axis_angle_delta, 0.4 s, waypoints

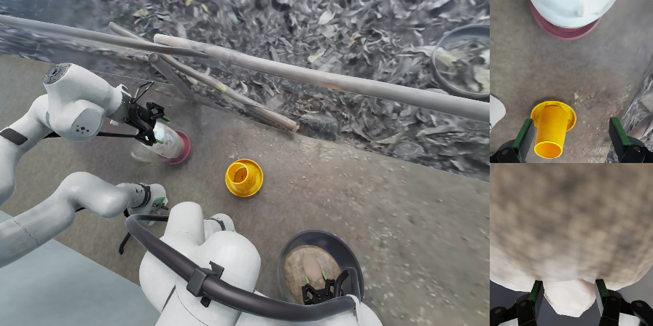R 6 -664 87, 34 27 -90, -61 79 1, 62. L 320 74 320, 2 -14 -99, 99 15 0, 90. Camera 229 -436 929, 13 25 -96, 37 -91 -19

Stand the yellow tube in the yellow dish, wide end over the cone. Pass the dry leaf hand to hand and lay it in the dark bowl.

right position: -0.4 -0.9 -0.7; rotation: -0.62 0.73 0.27 1.7; gripper: 2.2
left position: 0.0 0.0 0.0; rotation: 0.45 0.14 0.88 0.1; gripper: 9.0
